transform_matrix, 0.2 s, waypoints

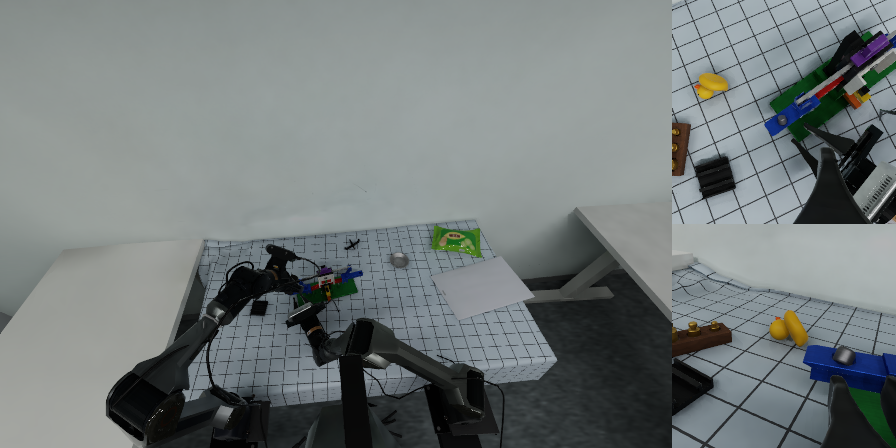R 337 148 71, 90 41 -13, 42 -91 5, 22. L 303 148 271, 48 -25 -84, -45 -89 1, 39. Camera -113 7 984, 66 -1 -75, -5 -100 -3
right matrix: 0.094 0.422 0.902 0.337 0.096 -0.905 0.414 0.148 0.991 0.048 -0.126 0.071; gripper: 0.022
left matrix: 0.751 -0.451 0.482 0.303 -0.375 -0.892 -0.251 0.148 0.543 0.008 -0.840 0.271; gripper: 0.039

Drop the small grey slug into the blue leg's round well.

right matrix: 0.092 0.426 0.900 0.331 0.075 -0.904 0.420 0.148 0.993 0.029 -0.115 0.080; gripper: 0.023
left matrix: 0.744 -0.459 0.486 0.303 -0.381 -0.888 -0.256 0.147 0.549 0.005 -0.836 0.271
